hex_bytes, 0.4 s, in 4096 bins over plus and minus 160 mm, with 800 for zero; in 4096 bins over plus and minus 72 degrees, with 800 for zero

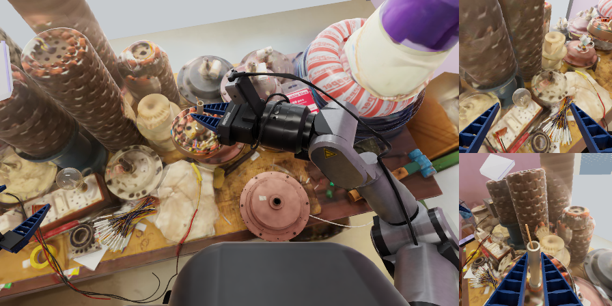R -67 490 297, -90 27 34, 38 12 92, 17. L -411 515 113, 30 55 78, 93 1 -36, 101. Camera 808, 0 92 38, 100 0 0

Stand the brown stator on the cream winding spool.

8C28C7C9180F7E4814FFF800800800800800800000
